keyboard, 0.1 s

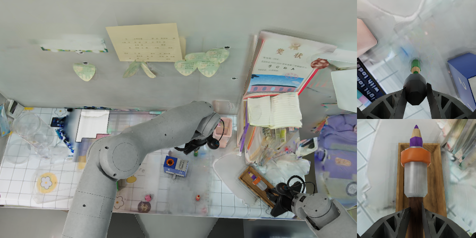R 321 1163 225, -36 84 41, 71 -4 71, 15. L 58 1121 389, -2 100 1, -59 -1 -81, 23. Camera 1227, -1 91 41, 100 1 0

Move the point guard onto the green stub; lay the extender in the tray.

R> d2 s1 k1 x15 L> f1 x14
